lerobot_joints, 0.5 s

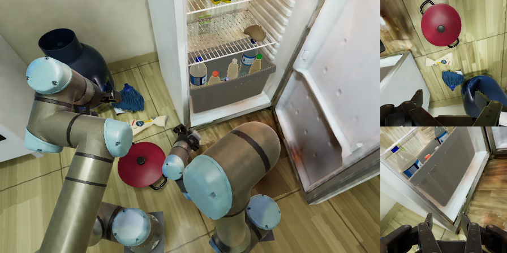R joints 124 -74 145 -207 -132 -107, 399 -12 317, 81 -27 -53, -56 -64 -53, 52. L joints 72 -127 112 -103 -82 -16, 371 284 603, 48 0 -88, -1 100 0, 87. Camera -127 22 1187, 53 -3 -85, -10 -99 -2
{"right_j1.pos": 124.3, "right_j2.pos": -74.4, "right_j3.pos": 145.5, "right_j4.pos": -206.8, "right_j5.pos": -132.3, "right_j6.pos": -107.0, "right_grip.pos": 59, "left_j1.pos": 72.0, "left_j2.pos": -127.1, "left_j3.pos": 111.6, "left_j4.pos": -102.7, "left_j5.pos": -81.7, "left_j6.pos": -15.8, "left_grip.pos": 99}

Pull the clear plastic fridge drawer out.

{"right_j1.pos": 124.8, "right_j2.pos": -78.8, "right_j3.pos": 153.5, "right_j4.pos": -214.6, "right_j5.pos": -134.8, "right_j6.pos": -110.1, "right_grip.pos": 60, "left_j1.pos": 72.0, "left_j2.pos": -127.1, "left_j3.pos": 111.6, "left_j4.pos": -102.7, "left_j5.pos": -81.7, "left_j6.pos": -15.8, "left_grip.pos": 99}
